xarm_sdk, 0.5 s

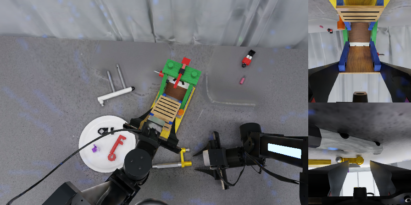R 269 -140 24, -8 83 -56, -100 -6 6, 40. L 396 -27 134, 87 -42 -26, 44 90 0, 70. Camera 235 0 768, 31 -1 -95, -2 -100 0
right.set_servo_cartesian([268.6, -139.9, 24.1, 174.3, 55.8, -91.4])
right.set_gripper_position(411)
left.set_servo_cartesian([396.1, -26.6, 133.6, 179.3, 75.1, 153.2])
left.set_gripper_position(714)

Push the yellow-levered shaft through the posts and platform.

right.set_servo_cartesian([268.4, -137.6, 25.5, 173.4, 56.6, -92.8])
right.set_gripper_position(407)
left.set_servo_cartesian([395.9, -26.5, 133.3, 179.2, 75.1, 153.1])
left.set_gripper_position(298)
